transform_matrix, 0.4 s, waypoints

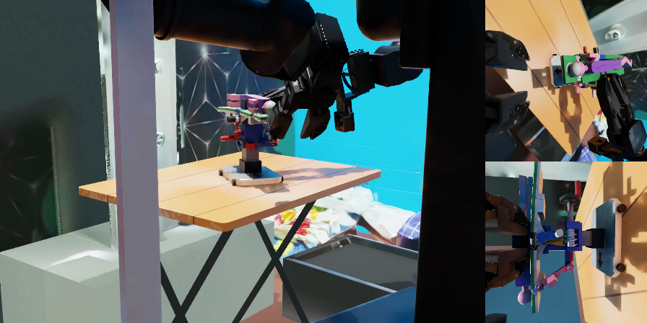R 359 -12 172, 28 92 -26, -96 29 -1, 22. L 177 69 131, 64 -29 -71, -42 -91 0, 35. Camera -696 858 311, 78 -60 -20, -61 -79 0
right matrix: -0.070 -0.958 0.277 0.359 -0.255 0.286 0.924 -0.012 -0.964 -0.006 -0.265 0.172; gripper: 0.022
left matrix: 0.642 -0.418 0.643 0.177 -0.298 -0.909 -0.292 0.069 0.706 -0.004 -0.708 0.131; gripper: 0.035

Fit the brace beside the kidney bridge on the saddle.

right matrix: -0.073 -0.955 0.286 0.360 -0.265 0.295 0.918 -0.009 -0.962 -0.009 -0.274 0.173; gripper: 0.000
left matrix: 0.652 -0.415 0.635 0.177 -0.297 -0.910 -0.289 0.069 0.697 0.000 -0.717 0.131; gripper: 0.036
